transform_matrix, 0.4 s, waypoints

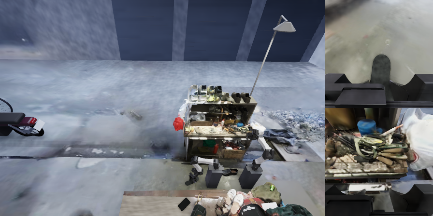R 328 -248 293, 73 0 -69, 0 -100 0, 73. L 13 533 -305, -37 61 -70, 86 52 0, 61. Camera -1209 934 1946, 81 2 -59, 3 -100 0
right matrix: 0.686 -0.004 0.727 0.328 -0.004 -1.000 -0.002 -0.248 0.727 -0.001 -0.686 0.293; gripper: 0.073
left matrix: -0.360 0.855 -0.373 0.013 0.599 0.518 0.611 0.533 0.716 -0.003 -0.698 -0.305; gripper: 0.061

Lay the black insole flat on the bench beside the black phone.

right matrix: 0.676 -0.196 0.710 0.309 -0.166 -0.980 -0.113 -0.293 0.718 -0.041 -0.695 0.306
left matrix: -0.367 0.850 -0.378 0.013 0.606 0.526 0.596 0.532 0.705 -0.010 -0.709 -0.290; gripper: 0.056
